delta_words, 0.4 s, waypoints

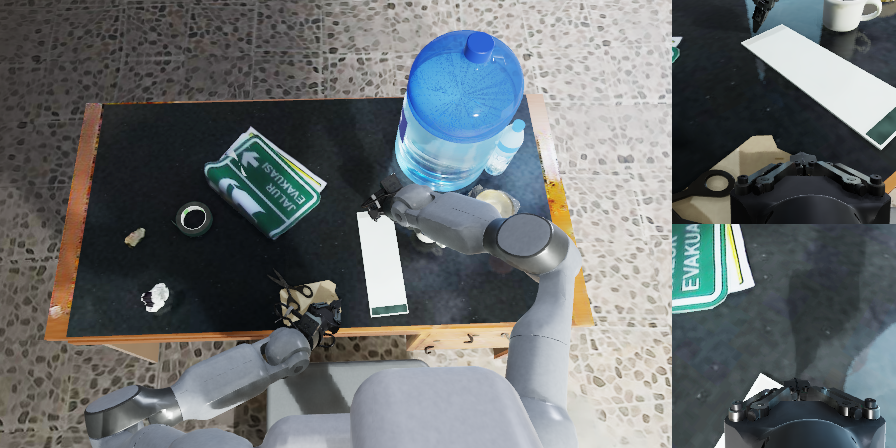R 95 1370 578, -28 89 36, 80 1 60, 0. L 9 1374 312, 40 70 58, 82 0 -57, 0. Camera 1381, 0 93 36, 100 0 0

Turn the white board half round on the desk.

R right 7 down 2 near 39 tipaway 0 L left 47 down 3 near 4 ccw 1
